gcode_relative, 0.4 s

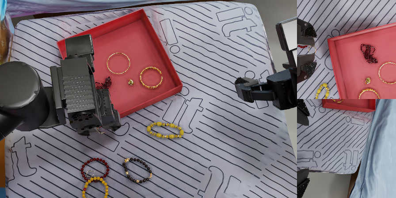R 410 -248 173, 58 1 -82, 15 -98 9, 82. L 370 111 97, -1 -1 -100, 2 -100 1, 18. Camera 160 40 869, 31 -6 -95, -18 -98 0

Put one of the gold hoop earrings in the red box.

T2 G91 G1 X62.9 Y-33.1 Z-29.3 A0.2 B-0.2 C7.9 S10.9
